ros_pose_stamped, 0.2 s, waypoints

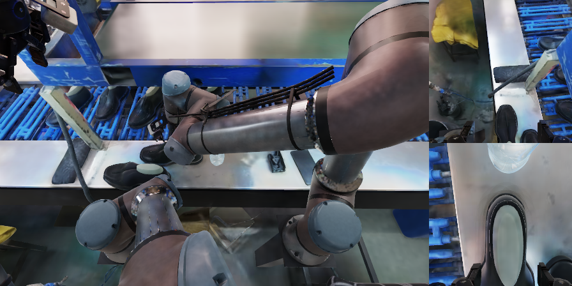R 327 150 111, 1 14 -99, -100 8 0, 65. L 207 363 525, 5 37 -93, 99 -14 0, 74. Camera -117 -3 774, 56 1 -83, 1 -100 -1
right_pose: {position: {x: 0.3273, y: 0.1499, z: 0.1106}, orientation: {x: -0.675, y: 0.735, z: 0.047, w: 0.052}}
right_gripper: {position: 0.0652}
left_pose: {position: {x: 0.2072, y: 0.3625, z: 0.5253}, orientation: {x: -0.741, y: -0.645, z: -0.143, w: 0.123}}
left_gripper: {position: 0.0741}

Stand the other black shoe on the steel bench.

right_pose: {position: {x: 0.3246, y: 0.1509, z: 0.1474}, orientation: {x: -0.675, y: 0.734, z: 0.051, w: 0.056}}
right_gripper: {position: 0.0654}
left_pose: {position: {x: 0.2077, y: 0.3622, z: 0.5257}, orientation: {x: -0.741, y: -0.645, z: -0.143, w: 0.122}}
left_gripper: {position: 0.0747}
